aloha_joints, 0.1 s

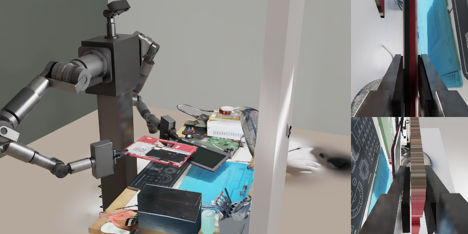R joints 82 -24 -147 -111 -153 39 92, 196 -283 133, 53 85 -1, 1 1 100, 7. L joints -61 -87 139 -103 124 12 -17, 344 22 88, 79 -61 -10, -9 4 -99, 8. Camera 946 -1675 874, -32 88 -34, 94 34 0
[-1.059, -1.513, 2.434, -1.803, 2.157, 0.213, -0.288, 0.10, 1.437, -0.417, -2.563, -1.941, -2.662, 0.673, 1.601, 0.09]

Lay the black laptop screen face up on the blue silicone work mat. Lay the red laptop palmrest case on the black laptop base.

[-1.151, -1.722, 2.250, -1.724, 2.034, -0.152, -0.126, 0.00, 1.437, -0.417, -2.563, -1.941, -2.662, 0.673, 1.601, 0.00]
